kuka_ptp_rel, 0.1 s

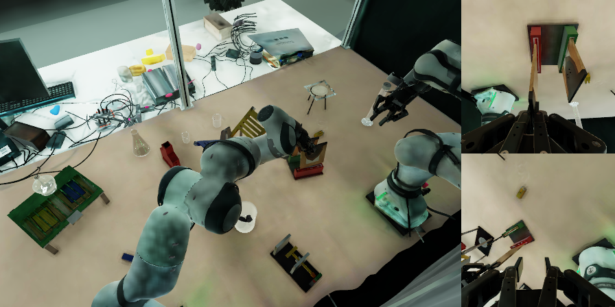R joints -24 -64 -6 -169 20 99 15, 227 -535 294, 11 40 -91, -70 -61 -36, 40. L joints -57 45 -14 -79 -38 150 -108, 288 -284 203, -19 -66 -72, 96 -28 0, 6. Camera -189 381 1154, 52 -29 -80, -49 -87 0

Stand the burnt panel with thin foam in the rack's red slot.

R: GRIP(39.8)
L: PTP_REL {A1 0.01, A2 0.17, A3 -0.05, A4 -0.05, A5 -0.13, A6 0.19, A7 0.22}
L: GRIP(0.0)
